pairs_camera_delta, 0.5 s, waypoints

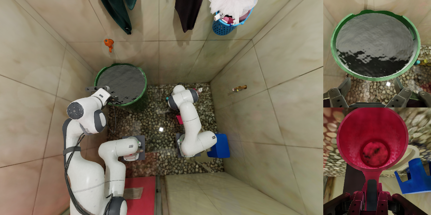R 277 115 1345, 27 89 37, 95 -31 3, 24. L -374 -70 767, -5 -24 97, 100 -8 4, 87. Camera 1544, 2 -25 -97

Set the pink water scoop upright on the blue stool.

R: position x=+5 y=-28 z=-60 rotation rx=+7.9 ry=-4.8 rz=+7.6 grip=-24
